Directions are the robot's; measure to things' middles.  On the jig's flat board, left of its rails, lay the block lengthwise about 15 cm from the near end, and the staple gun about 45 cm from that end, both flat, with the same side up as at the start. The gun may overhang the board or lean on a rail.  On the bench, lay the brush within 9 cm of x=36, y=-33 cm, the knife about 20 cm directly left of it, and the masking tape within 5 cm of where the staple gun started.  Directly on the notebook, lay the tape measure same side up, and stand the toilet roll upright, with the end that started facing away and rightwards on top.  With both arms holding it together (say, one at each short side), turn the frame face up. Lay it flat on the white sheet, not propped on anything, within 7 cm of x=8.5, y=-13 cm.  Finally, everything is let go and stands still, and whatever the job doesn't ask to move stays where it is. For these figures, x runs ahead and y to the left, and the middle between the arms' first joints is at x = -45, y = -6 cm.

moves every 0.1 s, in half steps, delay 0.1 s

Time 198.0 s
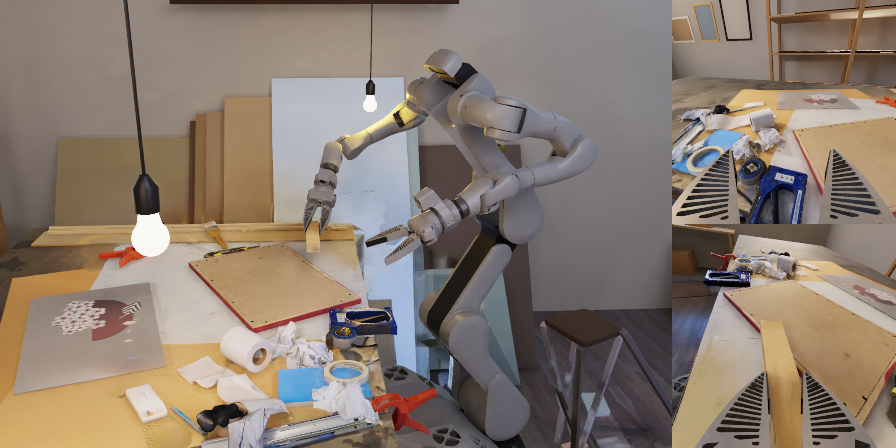C520 R480694763476561425403485519044e578618850 L526663640414539469466502594119e679609695

R512510532501538496490
R507506532503540499490
R507504532503540499490
R507504534501540498490
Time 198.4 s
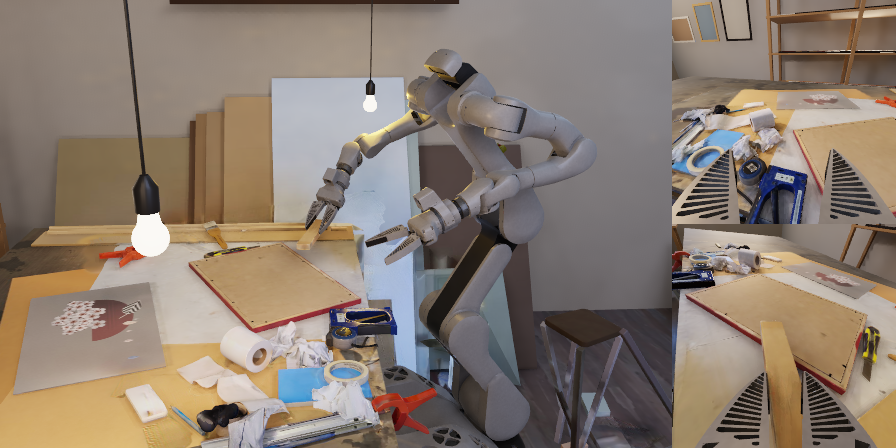C520 R481694768456562435412486545044e595616848 L526663640414539469466502594119e679609695

R503502533500540500490
R504502529500540500490
R507502528501540498490
R506502530501540498490
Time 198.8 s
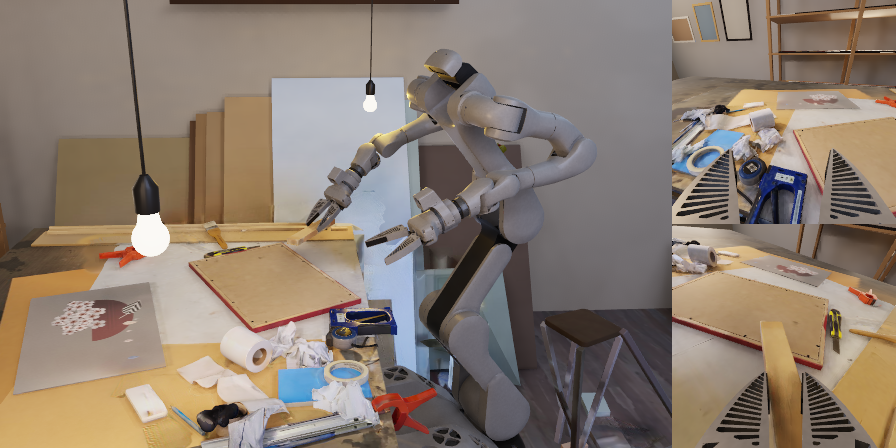C520 R480694775439562450429485568044e609615842 L526663640414539469466502594119e679609695

R505500527498540499490
R505500527498540499490
R503498527498540499490
R501498526498540499490
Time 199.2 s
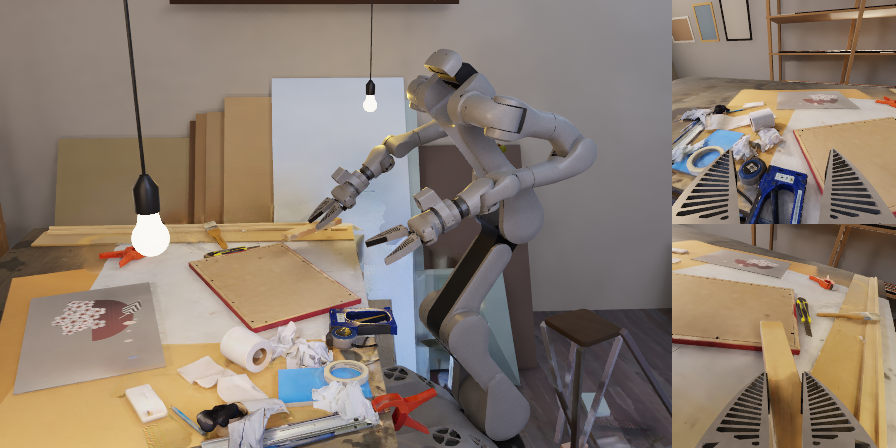C520 R480694782428562469451485586044e619615833 L526663640414539469466502594119e679609695

R499496527500540500490
R499494527500540500490
R497492526499540502490e523536425
R495492526499540502490e518540421
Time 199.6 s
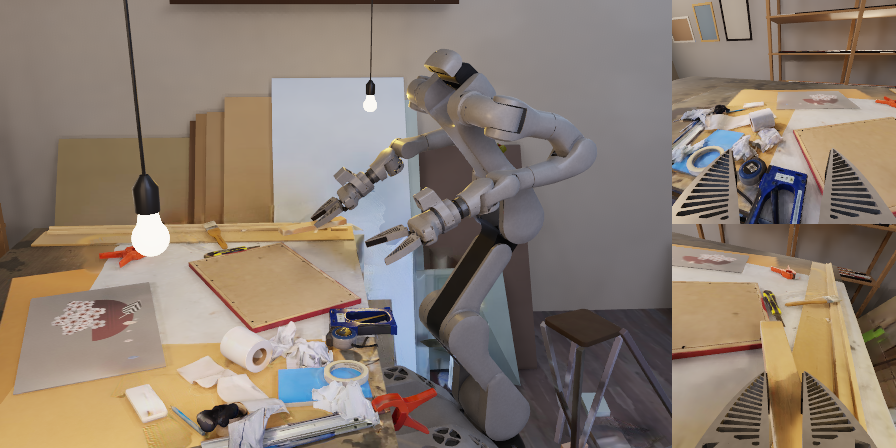C520 R481694789422563494481486597044e625621820 L526663640414539469466502594119e679609695

R493492530499540502490
R492490529499540502490
R493510525499534502490
R493526519499526502490
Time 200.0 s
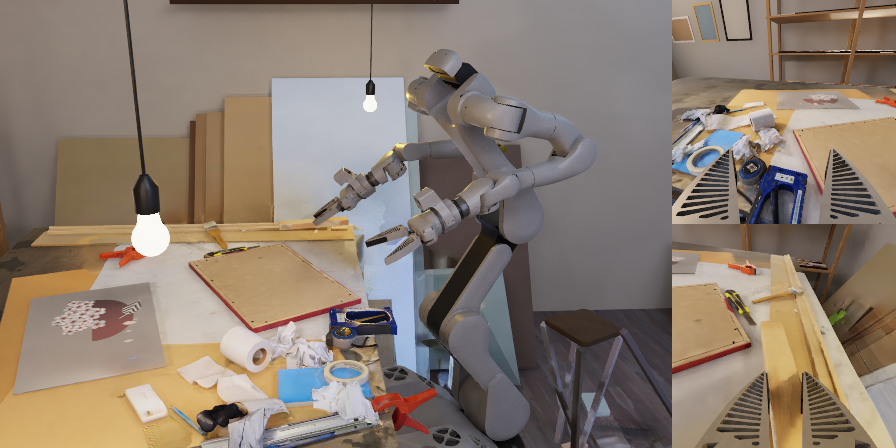C520 R481694794423563513505486599044e627627807 L526663640414539469466502594119e679609695

R494528515501520503490
R493520506501510503490
R493518502
R496518500
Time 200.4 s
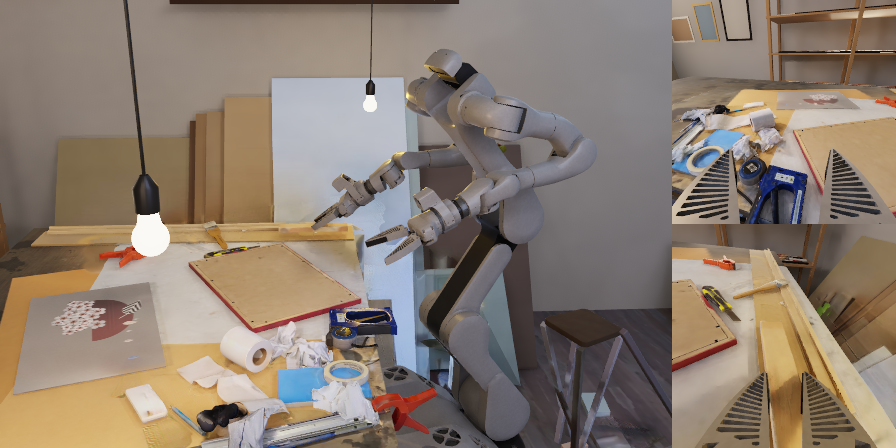C520 R480700797425563521516486598044e626631800 L526663640414539469466502594119e679609695

R497514497
R497510497
R495504496
R495504496
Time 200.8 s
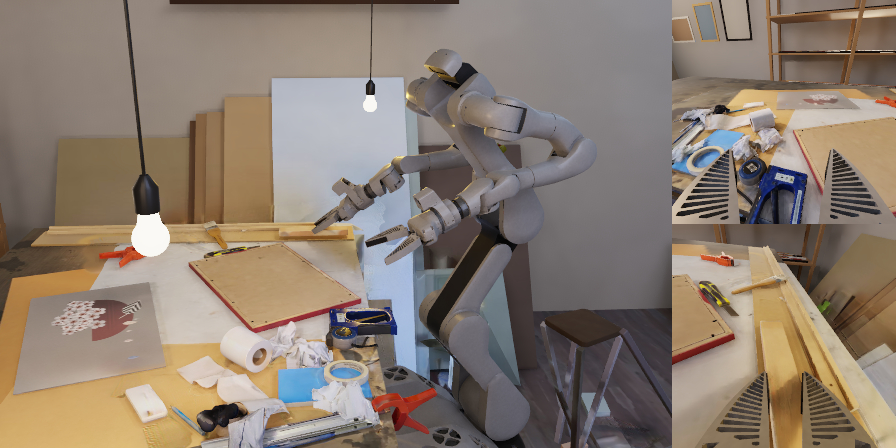C520 R480704797425563521516486598044e625632800 L526663640414539469466502594119e679609695

R495506496
R495508496
R495506496
R497502497499500502514
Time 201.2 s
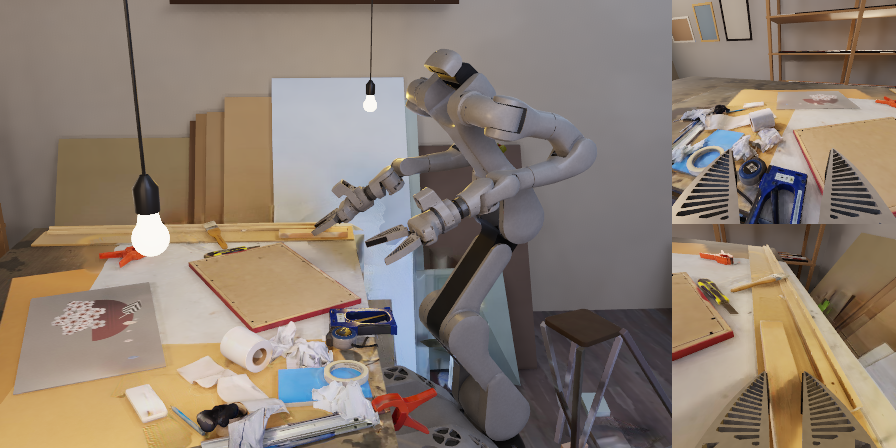C520 R480705797425563522516486598044e625632800 L526663640414539469466502594119e679609695

R498500495500500500514
R500500496500498500513
R500500496
hold
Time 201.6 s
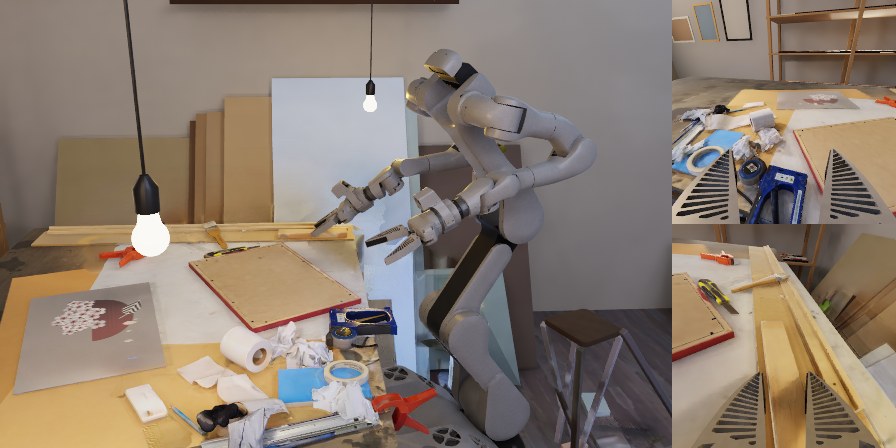C520 R480705797425563521516486598055e625632800 L526663640414539469466502594119e679609695

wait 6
R501476498
R501454498
R474438488499492497500
R446432478496484494500
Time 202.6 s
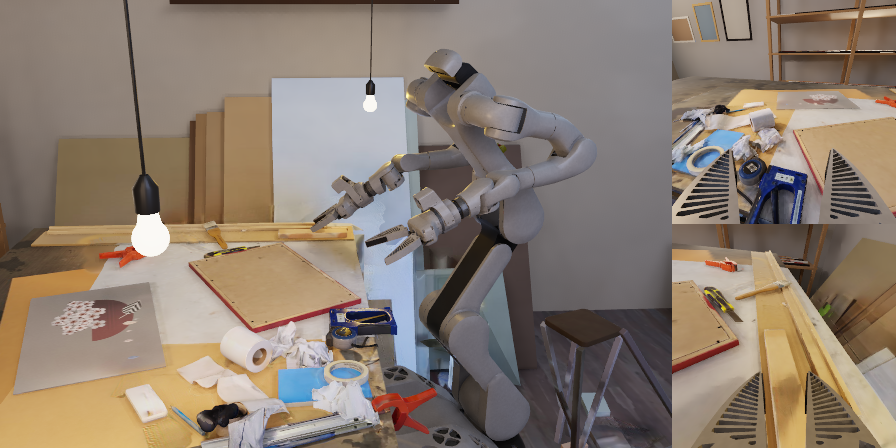C520 R478698796425563519513486598055e622635800 L526663640414539469466502594119e679609695

R430452466496478494490
R426480462495478496490
R426494464493478495495
R449498477497486497500
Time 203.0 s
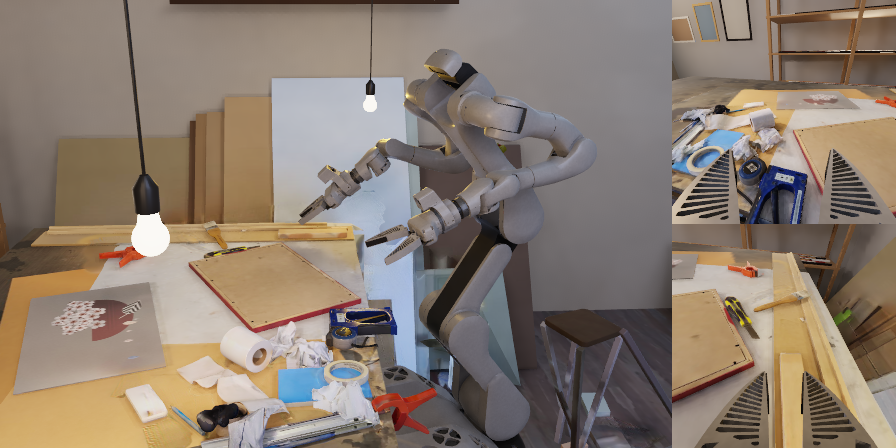C520 R465692789426567505498490599045e608645802 L526663640414539469466502594119e679609695

R451496478497486497500
R443502470496480494500
R428498469496478494500e391528541
R448496479497486497500e422512539
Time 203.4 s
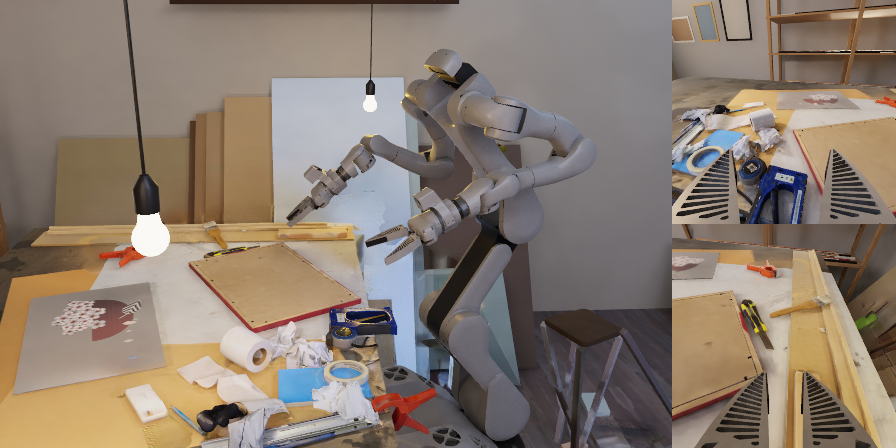C520 R456693784428569495487493599045e594652805 L526663640414539469466502594119e679609695

R447494487499486497500
R440500478496482494500
R429496474496480494500
R449494483497486497500e431484549
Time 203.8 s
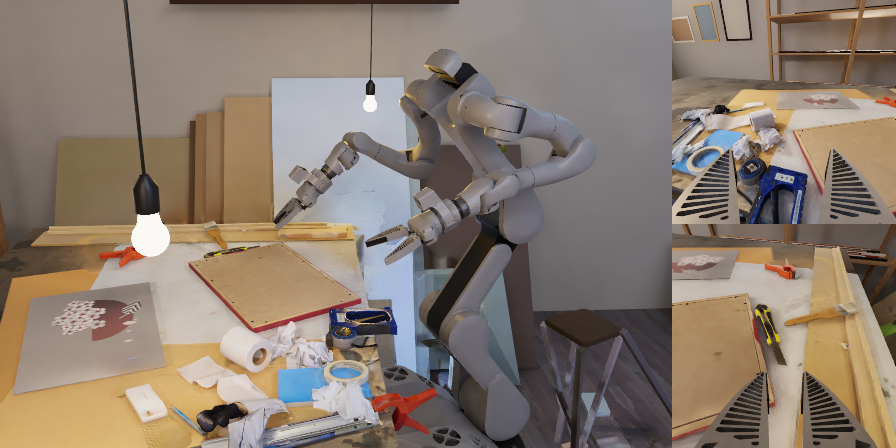C520 R445693778432571485474496597045e576653812 L526663640414539469466502594119e679609695

R449494483496486499500e434474559
R437498479497482497500
R433496473498480495500
R447490483497486497500
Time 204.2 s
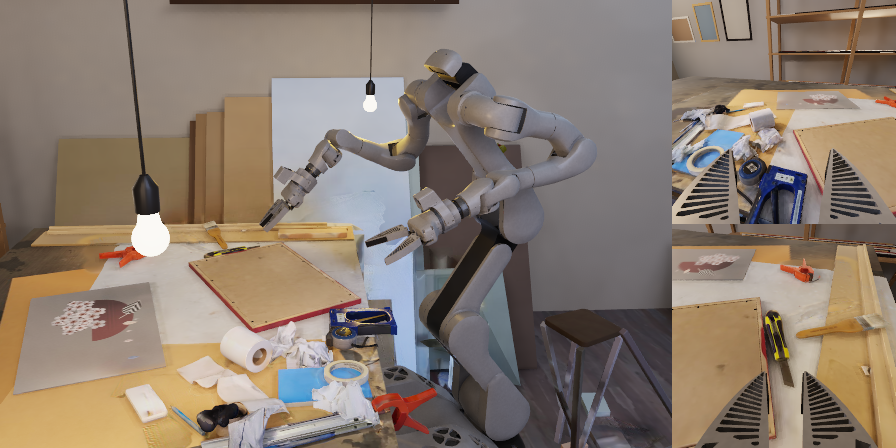C520 R435694774437573475463500593045e562649821 L526663640414539469466502594119e679609695

R454490485496488499500e445464539
R460496481496488499500e449460539
R461494490498490499500
R469492491498492499500
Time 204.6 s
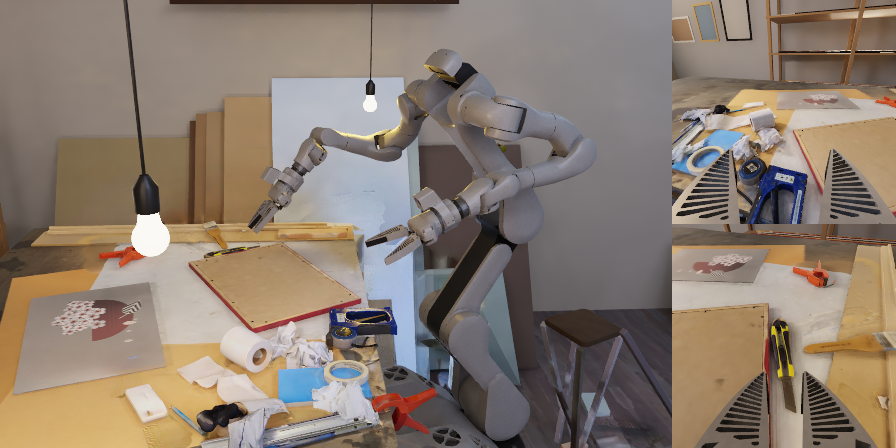C520 R426694770441574468454502589045e550643827 L526663640414539469466502594119e679609695

R474492490498494499500
R477492494498496499500
R480492497498496499500e476478514
R482494498e479478516
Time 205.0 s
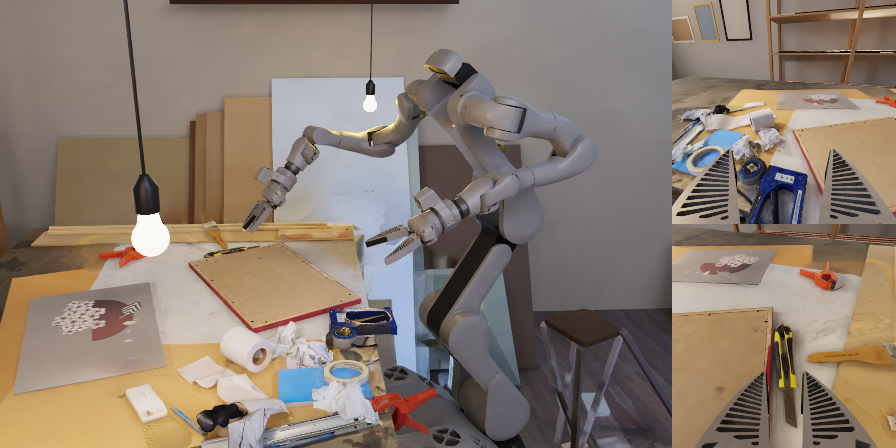C520 R422694768443574464450504587045e544640828 L526663640414539469466502594119e679609695

R484494496500498500500
R487496495498496499500
R488494493
R488496498
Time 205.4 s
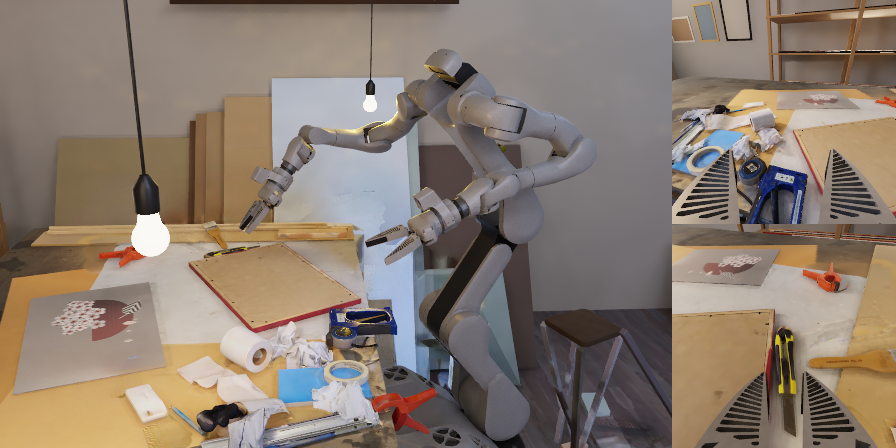C520 R420694767445574462448505585045e541637830 L526663640414539469466502594119e679609695

R492496499
R496496500
R496496500
R496496500
hold
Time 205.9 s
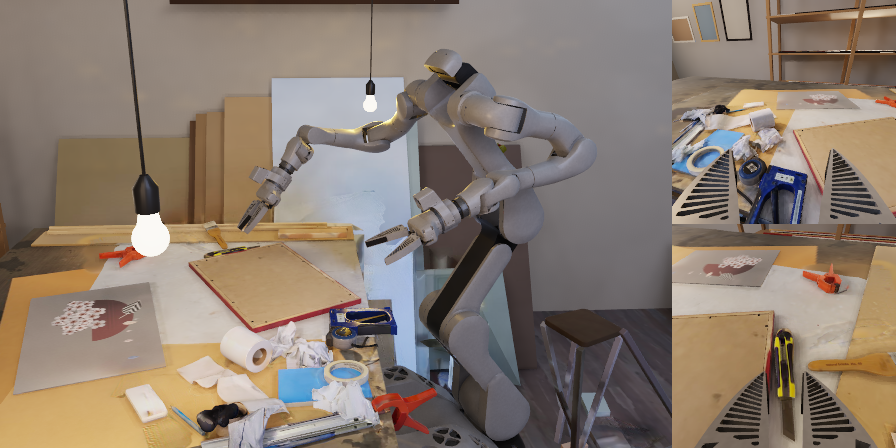C520 R419693767445574462448505585045e540637830 L526663640414539469466502594119e679609695

hold
hold
R489526494504494501500
R478554485506492502500
R477532494503496503500
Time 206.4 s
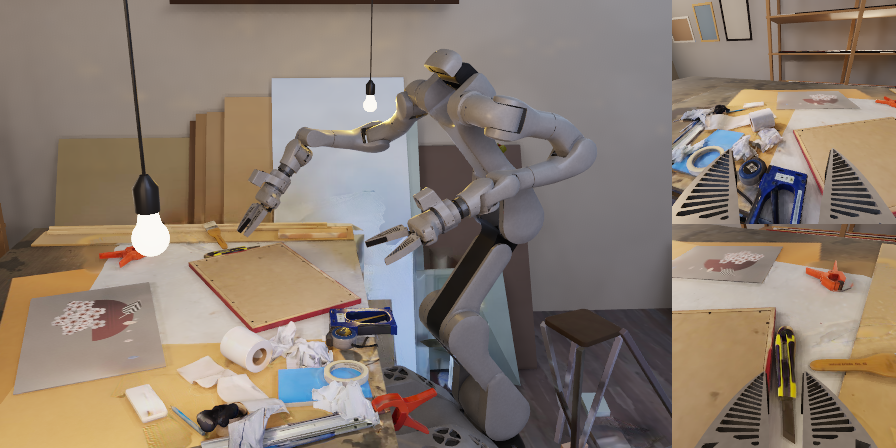C520 R418698766446575462446504584045e539637830 L526663640414539469466502594119e679609695

R477520494
R481538493501496503500
R488536493
R488522498
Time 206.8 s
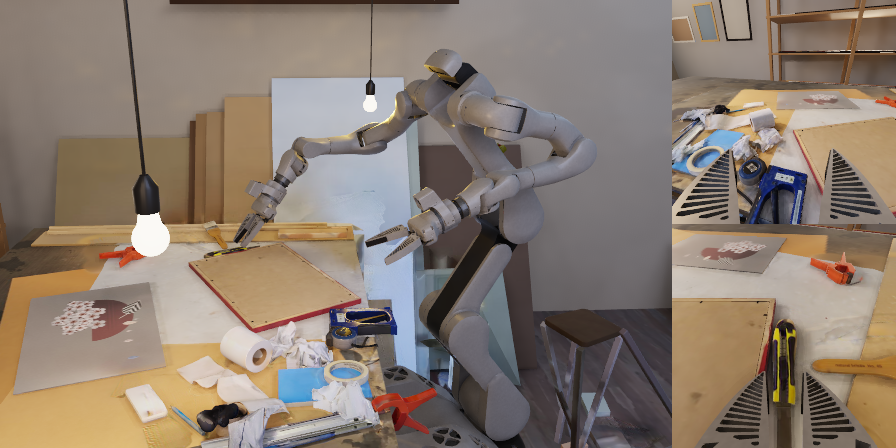C520 R415706764446575461443502582045e538638828 L526663640414539469466502594119e679609695

R493518495
R495514496
R497506497499502502460
R499500497500502500460
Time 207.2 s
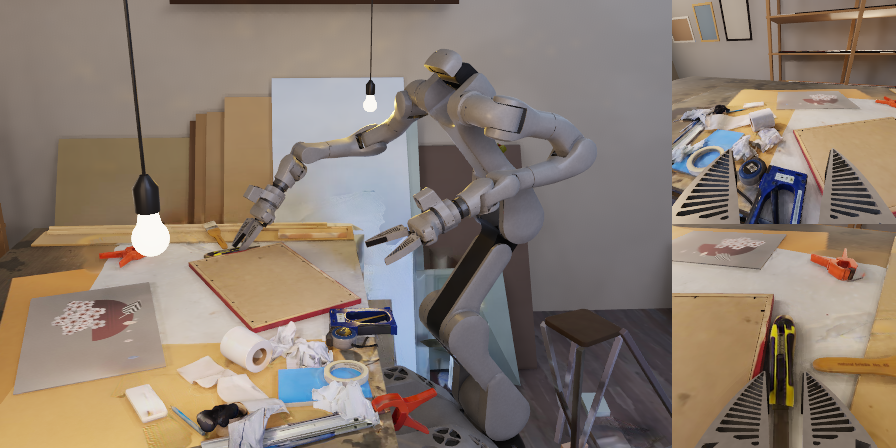C520 R414710764445574462444501583031e537639826 L526663640414539469466502594119e679609695

R501500498500500500470
R500500500500500500470
R500500500500500500470
R500486500
R500474500
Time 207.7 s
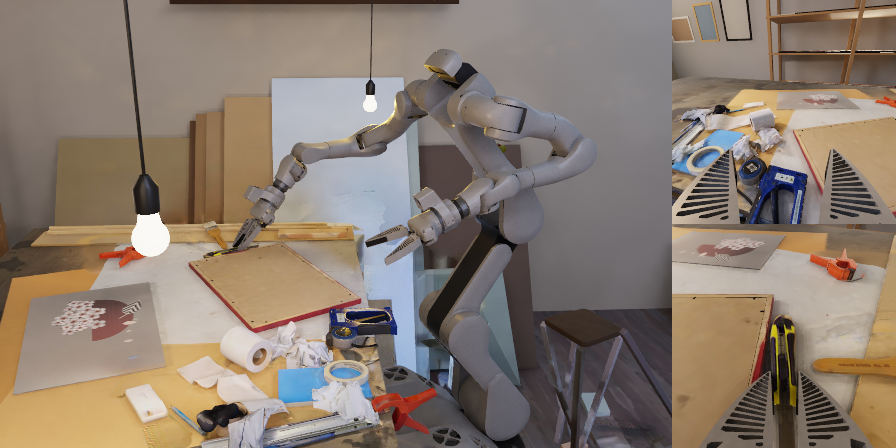C520 R414709764445574462444501583031e537639826 L526663640414539469466502594119e679609695

R498450499
R500438500
R502460501
R502486501
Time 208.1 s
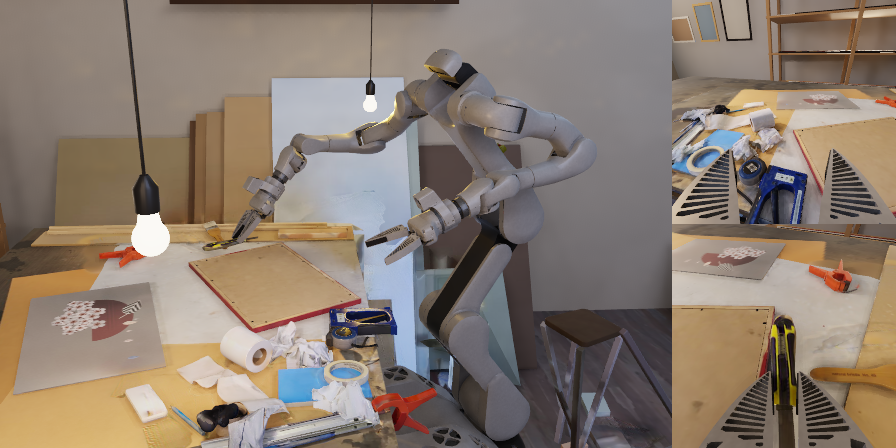C520 R414700764445574462444501583031e536637827 L526663640414539469466502594119e679609695

hold
hold
hold
hold
hold
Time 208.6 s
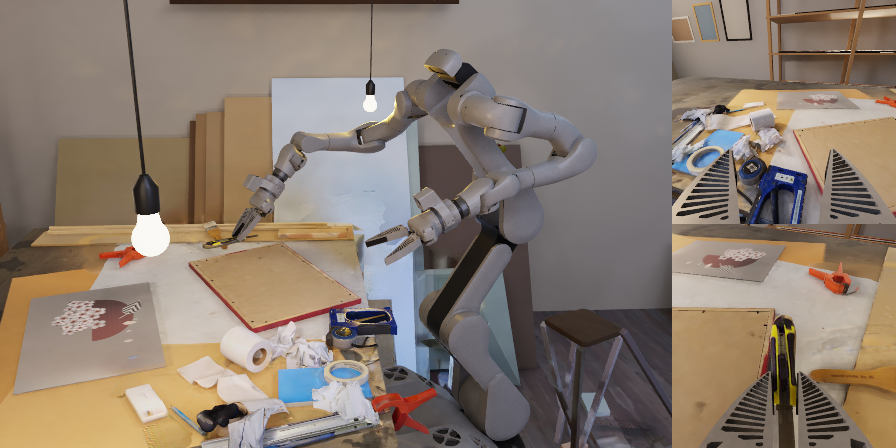C520 R414700764445574462444501583031e535637827 L526663640414539469466502594119e679609695

hold
R469500497500510500490
R440502495500522500490
R427500484498526499490
R453496483496514500490
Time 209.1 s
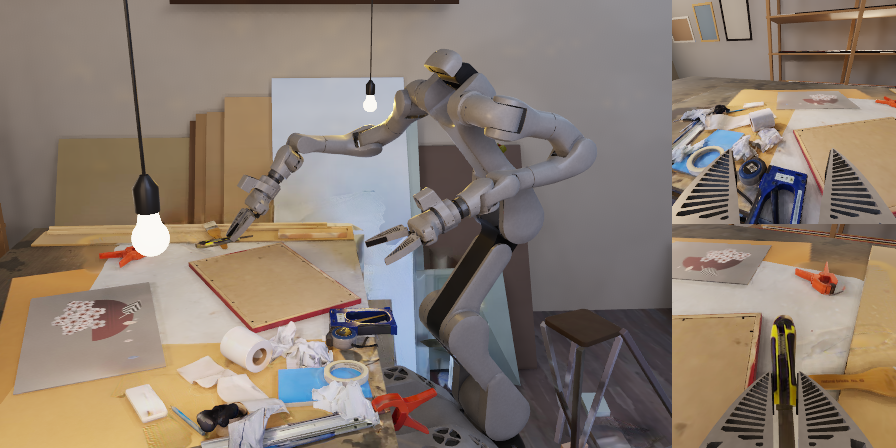C520 R406700765442575469453500588031e532639822 L526663640414539469466502594119e679609695

R451494482496514500490
R436502489500522500490
R425498483500524500490
R451494484497514501490
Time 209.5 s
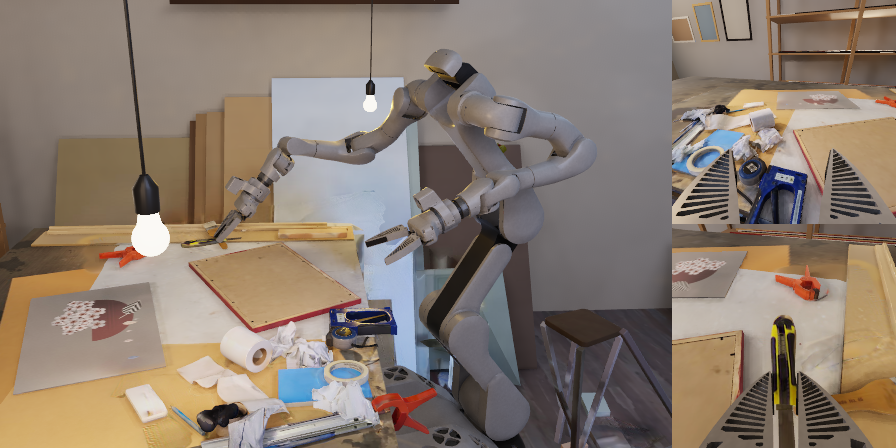C520 R395701764438575476465501594031e525642810 L526663640414539469466502594119e679609695

R454500487499514502490
R447512493502518501490
R445508486499516502490
R454502487499514502490
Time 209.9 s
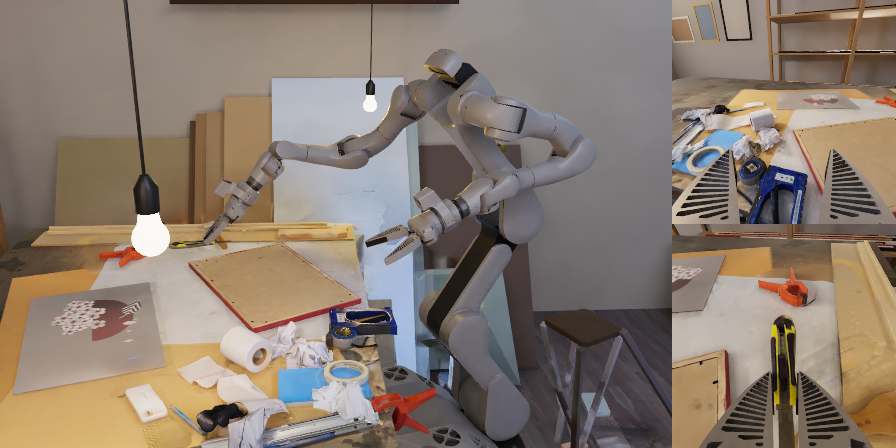C520 R386703762436575484477501597031e519642799 L526663640414539469466502594119e679609695

R471498492499508502490
R484506492
R490516498
R492520497502502501490
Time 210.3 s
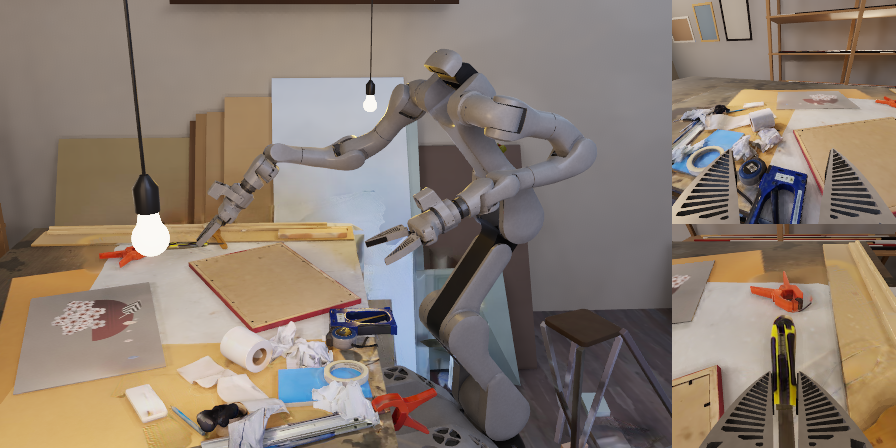C520 R381705762435575486482502598031e516641794 L526663640414539469466502594119e679609695

R492514497
R493512495
R494506498
R495506496
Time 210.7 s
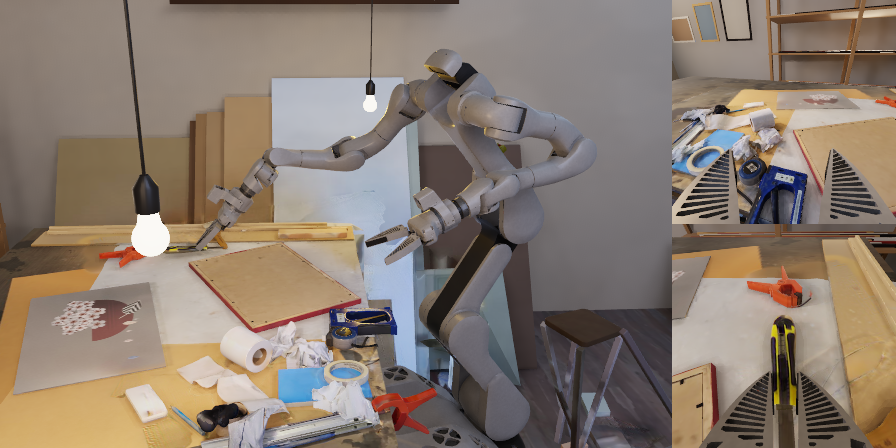C520 R380707762435575487483502598031e516641793 L526663640414539469466502594119e679609695

R494508498
R496510499
R497508497
R497504497499500502518
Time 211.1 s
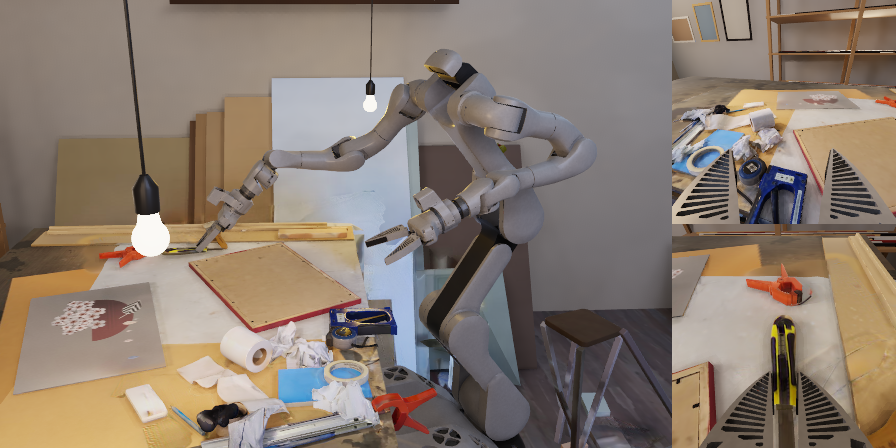C520 R380709762435575487483502599031e516641792 L526663640414539469466502594119e679609695

R497502497499500502518
R498502499502500501516
hold
hold
